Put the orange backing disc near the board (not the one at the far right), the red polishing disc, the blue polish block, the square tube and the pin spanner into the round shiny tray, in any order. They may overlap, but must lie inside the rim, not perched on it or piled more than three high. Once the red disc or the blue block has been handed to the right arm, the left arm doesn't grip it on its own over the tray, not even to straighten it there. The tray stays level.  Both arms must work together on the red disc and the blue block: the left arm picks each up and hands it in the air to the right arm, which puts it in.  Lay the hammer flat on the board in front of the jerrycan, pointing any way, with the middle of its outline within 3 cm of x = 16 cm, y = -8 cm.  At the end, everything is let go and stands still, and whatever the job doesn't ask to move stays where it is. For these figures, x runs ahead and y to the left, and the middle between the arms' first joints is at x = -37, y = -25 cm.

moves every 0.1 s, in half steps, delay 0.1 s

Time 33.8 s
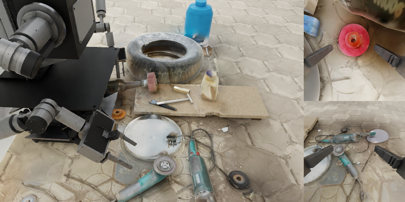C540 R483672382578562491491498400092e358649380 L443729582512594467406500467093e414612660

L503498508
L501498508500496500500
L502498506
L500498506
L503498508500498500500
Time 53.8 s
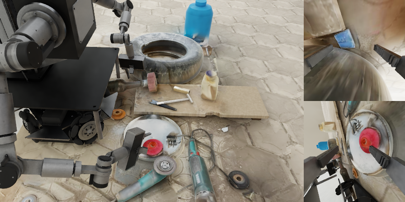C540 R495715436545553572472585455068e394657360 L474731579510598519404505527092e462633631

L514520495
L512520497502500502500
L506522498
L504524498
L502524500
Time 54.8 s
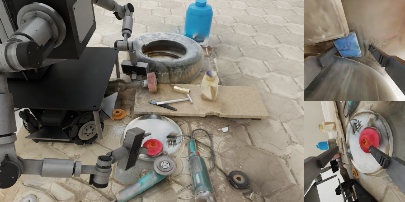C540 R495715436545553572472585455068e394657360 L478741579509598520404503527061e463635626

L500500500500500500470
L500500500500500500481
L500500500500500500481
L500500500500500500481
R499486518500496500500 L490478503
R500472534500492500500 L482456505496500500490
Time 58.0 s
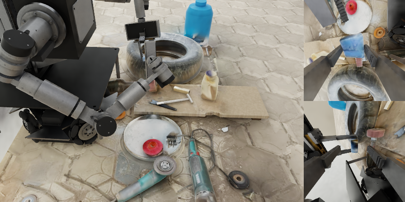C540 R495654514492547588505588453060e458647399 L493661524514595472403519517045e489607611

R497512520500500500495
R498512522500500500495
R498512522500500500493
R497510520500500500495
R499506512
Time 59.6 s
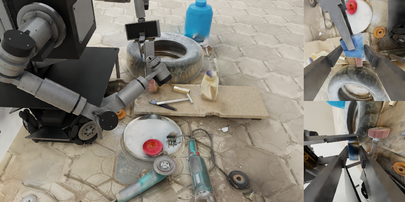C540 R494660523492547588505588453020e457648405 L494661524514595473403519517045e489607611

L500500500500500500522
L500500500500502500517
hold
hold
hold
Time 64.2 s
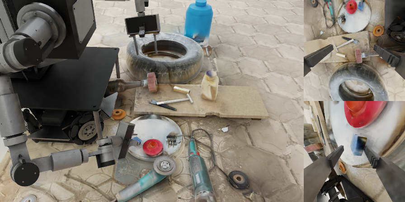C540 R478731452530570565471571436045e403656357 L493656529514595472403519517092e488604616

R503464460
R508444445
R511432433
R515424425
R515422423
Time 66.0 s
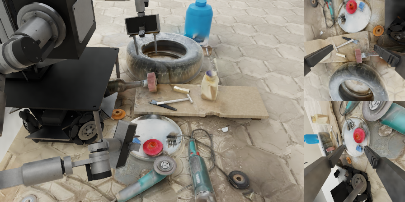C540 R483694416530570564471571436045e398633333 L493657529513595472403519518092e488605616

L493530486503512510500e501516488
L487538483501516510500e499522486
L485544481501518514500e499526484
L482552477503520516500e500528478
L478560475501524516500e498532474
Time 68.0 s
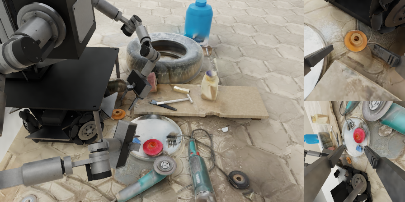C540 R483694416530570564471571436045e398633333 L461727510446581475452495587092e475640589

L470540498492512503500e483518483
L476532500494508502500e485514489
L482524499496504502500e489510491
L490512499e494506496
L496504498e498502498
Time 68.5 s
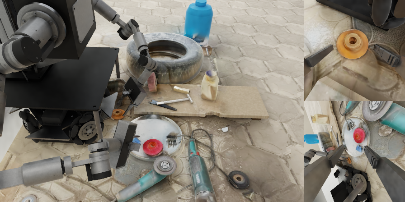C540 R483694416530570564471571436045e398633333 L455736510443578475459499591092e471644585

hold
hold
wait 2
L500502498500502498500
L500504494
L497502492
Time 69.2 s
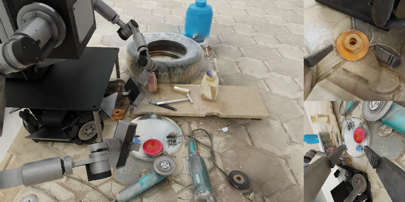C540 R483694416530570564471571436045e398633333 L454736509443578475459499591092e471644585

L498502496500502498500
L498504498
L496506498
L494506496
L494504496
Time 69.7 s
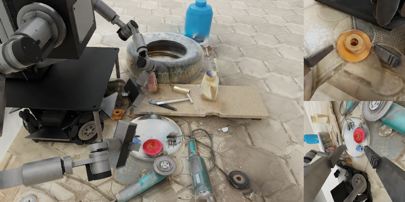C540 R483694416530570564471571436045e398633333 L454737508443579476460500592092e471645583

L496504498
L496506498
L494506498
L494506498
L496506498
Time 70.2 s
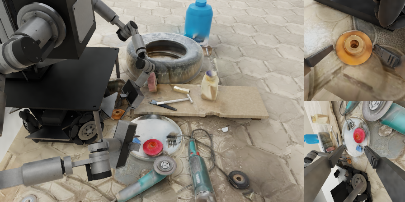C540 R483694416530570564471571436045e398633333 L452738507443579476460500592092e470645583

L496506498
L494506498
L494504498
L498502498
L500502500
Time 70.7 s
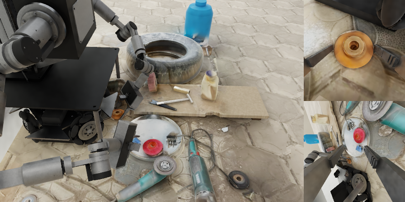C540 R483694416530570564471571436045e398633333 L451740507443579476460500592092e469646582

L500502500
L500504500
hold
hold
L500502500
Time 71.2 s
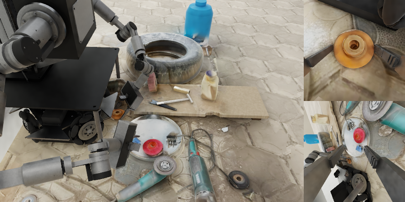C540 R483694416530570564471571436045e398633333 L451740507443579476460500592092e469646581

hold
L500502500
L500504500
hold
hold
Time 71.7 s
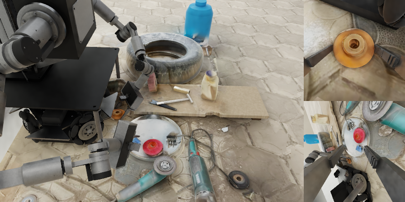C540 R483694416530570564471571436045e398633333 L451741507443579476461500592092e469646581

hold
L500498502
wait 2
L502498500
hold
L500500500500500500472
L500500500500500500472
L500500500500500500475
L500500502500500500475
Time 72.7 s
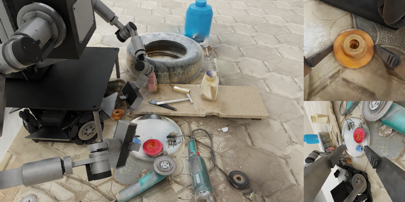C540 R483694416530570564471571436045e398633333 L451741507443579476461500592090e469646581

L498500500500500500475
L508488503
L517476509
L527466510
L531460512
L527468510
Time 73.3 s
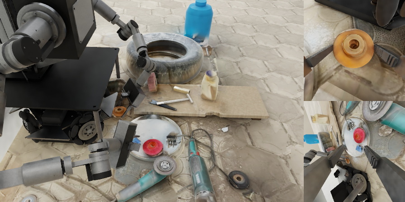C540 R483694416530570564471571436045e398633333 L455735508443579476461500592090e471644584

L519476509
L508488505
hold
hold
hold
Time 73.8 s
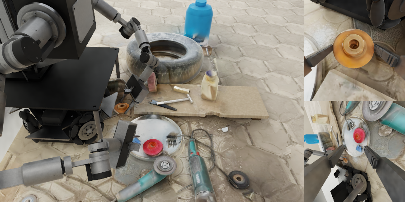C540 R483694416530570564471571436045e398633333 L458731509444579476461500592090e474641585

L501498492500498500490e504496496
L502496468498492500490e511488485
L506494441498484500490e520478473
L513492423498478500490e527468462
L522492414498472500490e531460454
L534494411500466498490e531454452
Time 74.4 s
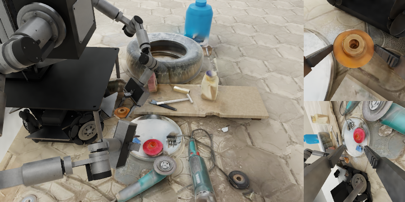C540 R483694416530570564471571436045e398633333 L460730497447578467448501585085e478636580

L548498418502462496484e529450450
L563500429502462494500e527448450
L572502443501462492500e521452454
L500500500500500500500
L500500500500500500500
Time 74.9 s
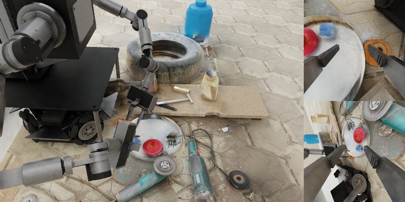C540 R483694416530570564471571436045e398633333 L472729478462580453425503566064e485624568

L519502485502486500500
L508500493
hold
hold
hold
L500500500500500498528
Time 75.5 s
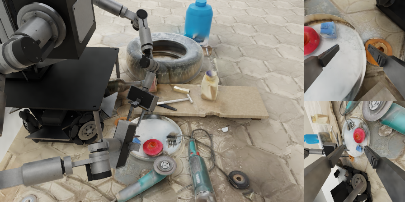C540 R483694416530570564471571436045e398633333 L474730478464580453423502563064e485624568

L500500500500502500528
L500500500500500500517
hold
hold
hold
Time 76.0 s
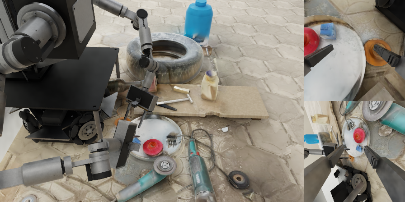C540 R483694416530570564471571436045e398633333 L473730478464580453423502563091e485623567

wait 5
L490502503500514496500e495502490
L467506512503546486500e490500465
L450506528508582477500e481494435
L455500539514602473500e474490416
L471492544516600473500e468486416
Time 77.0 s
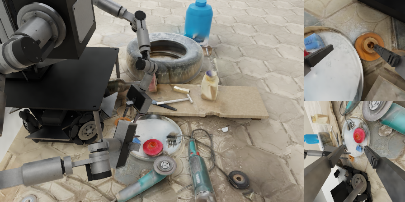C540 R483694416530570564471571436045e398633333 L466731483458587475459507591091e483623559

L493486541515584479500e471486432
L502486526511552487500e479492455
L501492508504518496500e493496482
hold
hold
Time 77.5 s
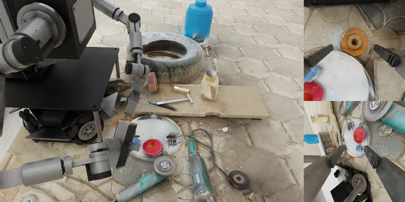C540 R483694416530570564471571436045e398633333 L463728489464593504511500599091e477620545

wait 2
L498504500
L498508500500502498500
L498508500
L498508500
L498504500
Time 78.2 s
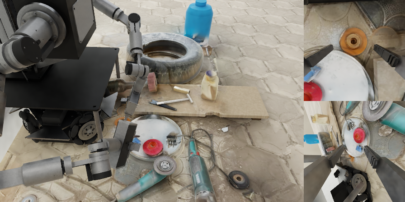C540 R483694416530570564471571436045e398633333 L464729490465594504511500599091e477621545

L498504500500502500500
L498508500
L498508500500502498500
L498508500
L498504500
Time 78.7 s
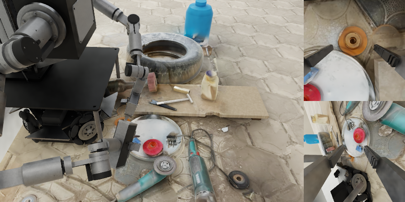C540 R483694416530570564471571436045e398633333 L464731490466594504512500599091e476622545

L498504500
L498508500500502498500
L498508500
L498508500
L498506500
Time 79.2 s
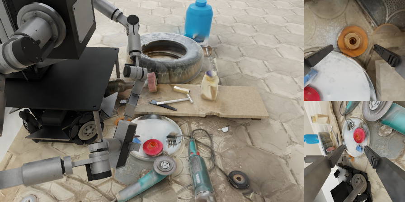C540 R483694416530570564471571436045e398633333 L463733490467594505513500599091e476622544

L498504500
L498506500500502498500
L498508498
L498508500
L496506500
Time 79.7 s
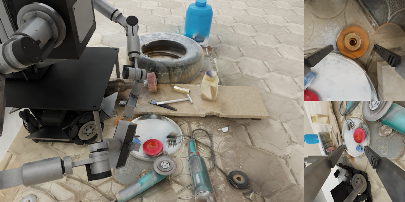C540 R483694416530570564471571436045e398633333 L462735490468594505514500599091e475623544

L498506500
L498506498500502500500
L498508500
L496508500
L498504500
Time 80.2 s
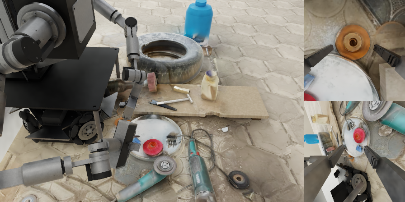C540 R483694416530570564471571436045e398633333 L462736490468594505515500599091e473625543

L498504500
L496508500500500498500
L496508500
L498508500
L498504500
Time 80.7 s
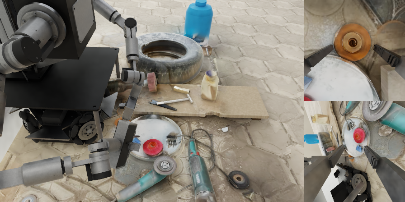C540 R483694416530570564471571436045e398633333 L462738490468595505515500599091e473625543

L496504500
L498508502
L498508502
L496506500
L498504500
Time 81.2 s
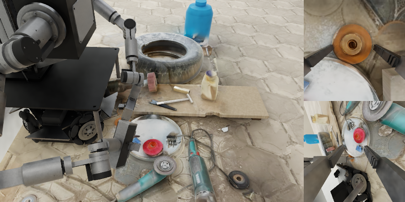C540 R483694416530570564471571436045e398633333 L461740490468595505515500599091e472626543

L500500500
hold
hold
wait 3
L500500500500500500472
L500500500500500500472
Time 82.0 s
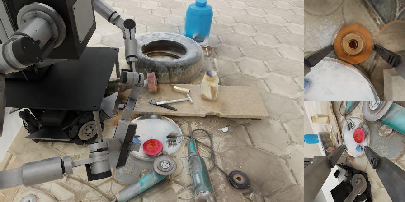C540 R483694416530570564471571436045e398633333 L461740490469595505515500599087e472626543

L502500500500500500482
L500500498498500500490
L500500500500500500500
L500500500
L498506504
L500500500
L500490500
L500488500
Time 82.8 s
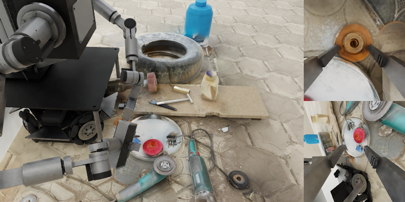C540 R483694416530570564471571436045e398633333 L461738490469595505514500599064e472626543

L502494500
hold
hold
hold
hold
L498500500500500500516
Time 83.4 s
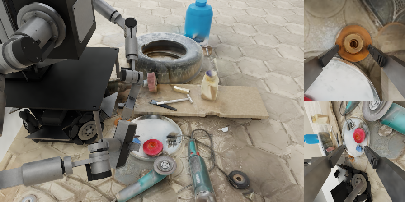C540 R483694416530570564471571436045e398633333 L461738490469595505515500599064e473625543

L496498500500500500516
L494498500500500502512
L492500501500500504505
L492502501
L492502501500498504500
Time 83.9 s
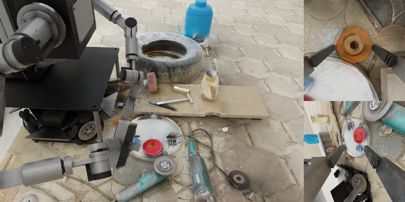C540 R483694416530570564471571436045e398633333 L460737490468595505514500599084e473625543

L494500500
L494500500500500502506
L492502501500500502506
L490502501500498504500
L492502501
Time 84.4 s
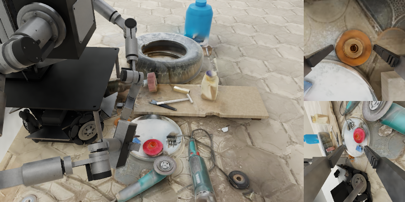C540 R483694416530570564471571436045e398633333 L458738490465594505513500599090e473626543

L494502500
L494504500500500502500
L496506502
L494506500500500502500
L496506500
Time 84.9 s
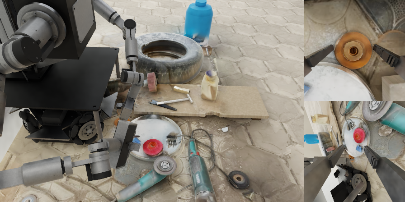C540 R483694416530570564471571436045e398633333 L457739490463593504512500599090e472627543

L498508500
L500508500
L500500500
L500500500
L504502500
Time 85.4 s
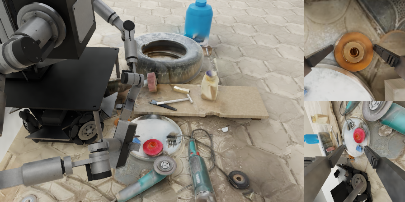C540 R483694416530570564471571436045e398633333 L456740490463593504512500599090e470628543

hold
hold
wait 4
L500502500
hold
L500502500
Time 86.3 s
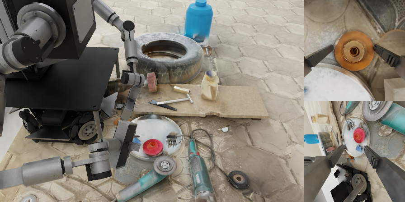C540 R483694416530570564471571436045e398633333 L457740490463593504512500599090e470629543

L500504500
hold
L498502500
L500502500
L500502500
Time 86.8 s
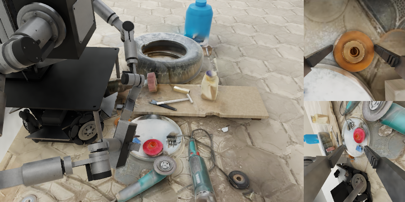C540 R483694416530570564471571436045e398633333 L457741491463593505512500599090e469629542

L500502500
L500502500
L500504500
hold
hold
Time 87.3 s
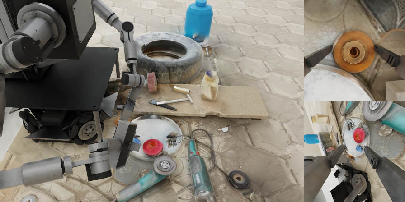C540 R483694416530570564471571436045e398633333 L457741491463593505512500599091e469630542

hold
hold
L500498500
L500496500
hold
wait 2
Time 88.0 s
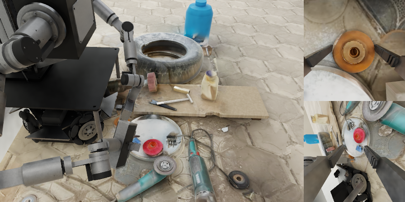C540 R483694416530570564471571436045e398633333 L456741491462593505512500599091e469629542

hold
L510500499
L518498499
L510498497
hold
L498500500500498500473
L500500500500498500473
